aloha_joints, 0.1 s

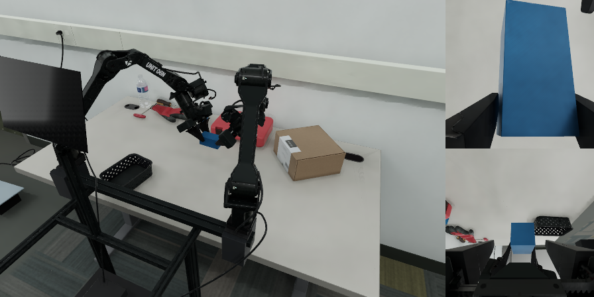R joints 15 118 66 -22 -44 -67, 347 -100 219, 0 72 -69, -100 1 1, 80. L joints -32 135 91 -34 37 49, 343 -21 203, -16 -62 -77, -98 1 20, 44. Camera -496 -500 844, 73 35 -59, 43 -90 0
[-0.567, 2.349, 1.590, -0.589, 0.640, 0.862, 0.55, 0.268, 2.066, 1.147, -0.382, -0.768, -1.175, 1.00]

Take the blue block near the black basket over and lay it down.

[-0.575, 2.361, 1.609, -0.586, 0.642, 0.855, 0.30, 0.281, 2.075, 1.146, -0.359, -0.763, -1.161, 1.00]
